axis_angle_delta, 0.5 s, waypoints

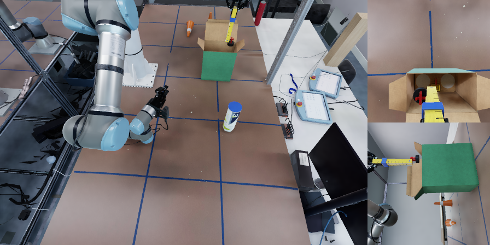R 265 -352 208, 39 92 0, 0 0 -100, 35. L 629 17 472, -3 1 -100, -100 4 3, 23. Camera 421 -1128 995, -4 57 -82, 100 7 0

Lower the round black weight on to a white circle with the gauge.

right position: -0.1 0.0 0.0; rotation: 0.27 -0.67 -0.69 0.5
left position: 0.3 0.0 -2.8; rotation: 0.29 -0.96 0.06 0.3; gripper: 0.0
